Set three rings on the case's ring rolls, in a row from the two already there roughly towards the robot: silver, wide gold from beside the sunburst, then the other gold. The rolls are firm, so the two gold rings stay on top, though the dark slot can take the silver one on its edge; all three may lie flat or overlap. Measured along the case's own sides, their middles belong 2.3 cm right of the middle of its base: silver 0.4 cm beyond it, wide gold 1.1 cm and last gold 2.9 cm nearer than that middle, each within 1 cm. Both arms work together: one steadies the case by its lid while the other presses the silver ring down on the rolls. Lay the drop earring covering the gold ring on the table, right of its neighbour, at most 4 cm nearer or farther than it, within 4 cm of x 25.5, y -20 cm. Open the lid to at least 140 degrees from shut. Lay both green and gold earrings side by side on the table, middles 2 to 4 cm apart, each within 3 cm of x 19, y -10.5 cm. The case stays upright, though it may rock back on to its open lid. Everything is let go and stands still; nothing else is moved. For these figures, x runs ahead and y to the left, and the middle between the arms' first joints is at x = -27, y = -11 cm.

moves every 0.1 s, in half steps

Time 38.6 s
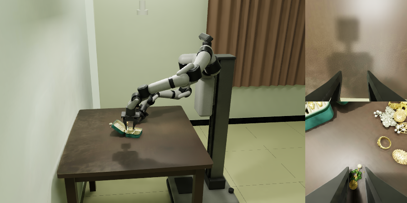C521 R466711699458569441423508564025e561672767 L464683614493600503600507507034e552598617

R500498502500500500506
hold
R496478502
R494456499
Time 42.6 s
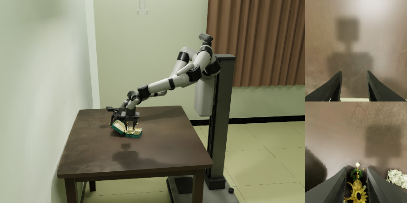C521 R426712686445579473455499589028e527647728 L464683614493600503600507507034e552598617

R502516500
R502514500
R506518501
R508522503
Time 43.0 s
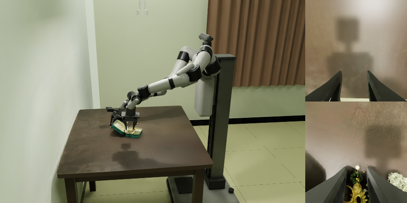C521 R425712686444578473455499589028e526645728 L464683614493600503600507507034e552598617

R500500500500500500500
R500500500
hold
R502504500
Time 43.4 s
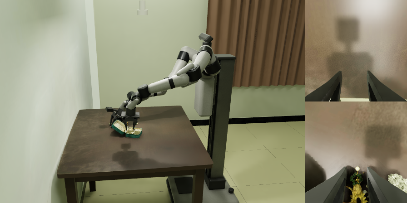C521 R425712686444578473455499590028e526645727 L464683614493600503600507507034e552598617

R502504502500500500484
R502506502500500500484
R502504500500500500492
R502504498500500500493
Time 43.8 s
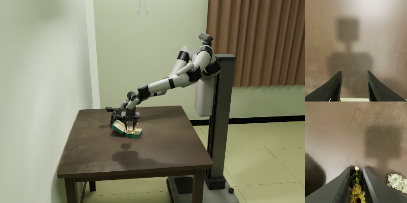C521 R425712686444578473455499590019e526645727 L464683614493600503600507507034e552598617

R500496498500500500493
R496488498500500500493
R496470498
R496456498
R495462491
R505492490
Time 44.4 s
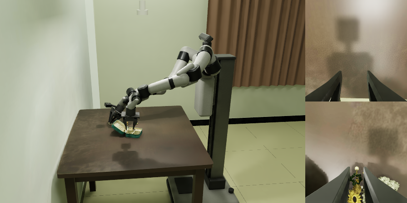C521 R423705687442577474457499590019e526645728 L464683614493600503600507507034e552598617

R509508495
R507506493
R507502493
R505502492
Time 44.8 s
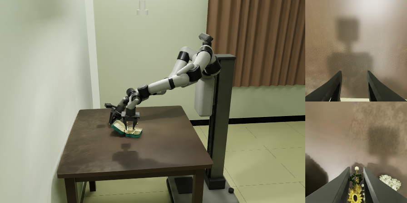C521 R424706686443578474457499590019e527646728 L464683614493600503600507507034e552598617

R503500494
hold
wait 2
R520490500
R540480504500496500490
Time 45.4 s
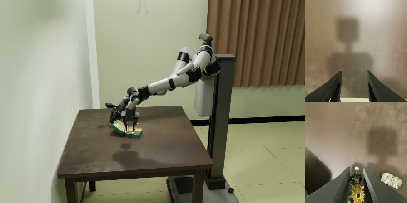C521 R426703685443578473455498589019e529649729 L464683614493600503600507507034e552598617

R579490512498494498490
R610514526500492496504
R636526529501488494500
R645526532501486494490
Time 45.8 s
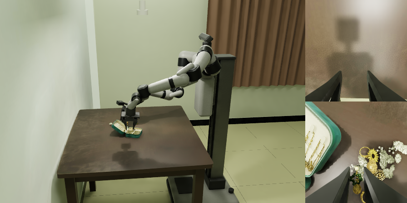C521 R444701687445578469450499586019e542664737 L464683614493600503600507507034e552598617

R632522530500488496490
R620524523502490496504
R587542517502496496500
R555550512500498498490
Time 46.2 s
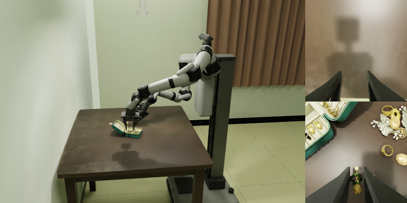C521 R467706691450579465443500582018e559674748 L464683614493600503600507507034e552598617

R523544511
R507530507502502500504
R498512502
R496504504500502500490
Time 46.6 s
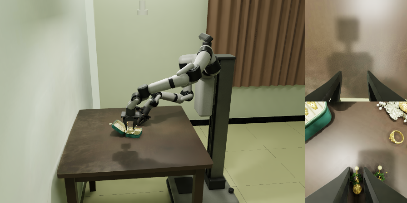C521 R470712692450580465443500582018e562675750 L464683614493600503600507507034e552598617

R496498504
R496498504500502502504
R495498506
R496498504500502502490
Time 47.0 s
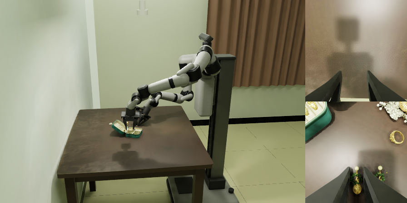C521 R470712692450579465443500582018e562675750 L464683614493600503600507507034e552598617

R496500504
R496500504500502500504
hold
R498498502500500500490
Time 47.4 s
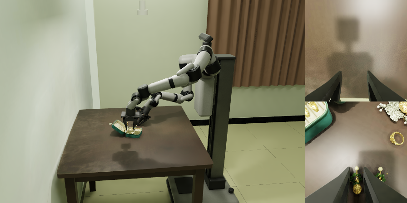C521 R470712692450579465443501582018e562675749 L464683614493600503600507507034e552598617

hold
R500500502502500500504
R500500502502500500514
R500498502500500500508
